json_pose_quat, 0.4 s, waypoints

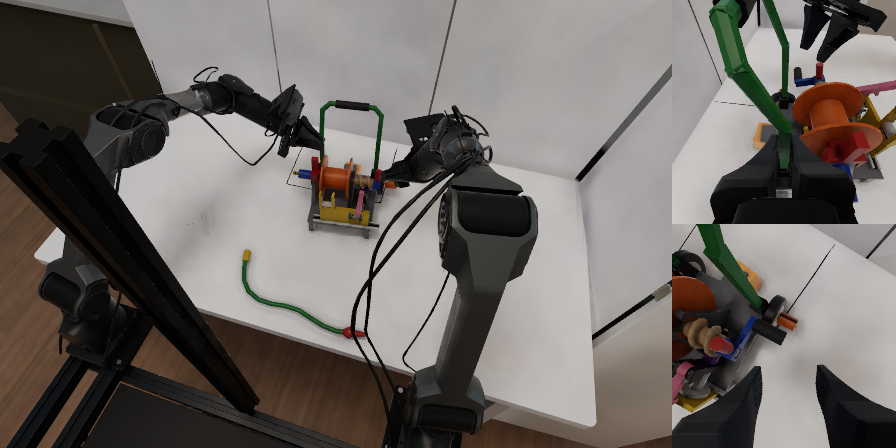R 455 -176 128, 34 28 -90, 57 -82 -4, 49. L 484 36 147, 10 -86 -50, -99 -12 1, 10. Camera -159 -195 799, 55 16 -82, 29 -96 0
{"right": {"position": [0.455, -0.176, 0.128], "rotation": [0.086, -0.931, -0.287, -0.209], "gripper": 0.049}, "left": {"position": [0.484, 0.036, 0.147], "rotation": [0.336, 0.649, -0.572, 0.373], "gripper": 0.010}}

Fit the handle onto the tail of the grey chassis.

{"right": {"gripper": 0.050}, "left": {"position": [0.485, 0.038, 0.140], "rotation": [0.332, 0.651, -0.572, 0.373], "gripper": 0.000}}
